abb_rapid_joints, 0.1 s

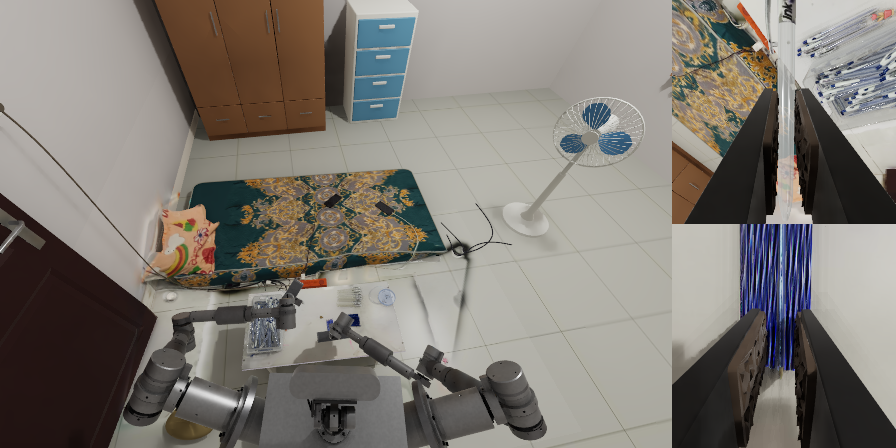R joints 134 -120 -122 -41 6 62 48, 359 16 23, 27 4 -96, 18 -98 1, 12. L joints 47 84 -32 -105 -18 98 35, 439 205 306, 46 12 -88, -80 49 -35, 7. Camera -87 4 1498, 62 1 -79, 3 -100 1
T_ROB_R: MoveAbsJ [134.3,-119.6,-122.0,-40.9,6.3,61.8,48.0], vmax, fine, tool0;
T_ROB_R: g_MoveTo 12.1;
T_ROB_L: MoveAbsJ [47.5,83.9,-31.5,-105.4,-18.0,98.5,34.9], vmax, fine, tool0;
T_ROB_L: g_MoveTo 7.1;

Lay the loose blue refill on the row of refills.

T_ROB_R: g_MoveTo 24.0;
T_ROB_L: MoveAbsJ [47.1,84.9,-31.5,-104.5,-18.5,98.7,34.7], vmax, fine, tool0;
T_ROB_L: g_MoveTo 3.8;
